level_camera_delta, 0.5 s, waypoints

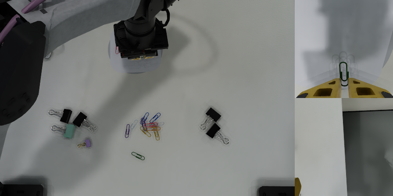R 357 381 277, 1 89 46, 100 -1 0, 94. L -21 664 319, 0 100 1, 99 0 13, 7. Camera 695, -1 95 31, 100 1 0

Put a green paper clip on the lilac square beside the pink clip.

R500500500500500500501 L494514519498516501495
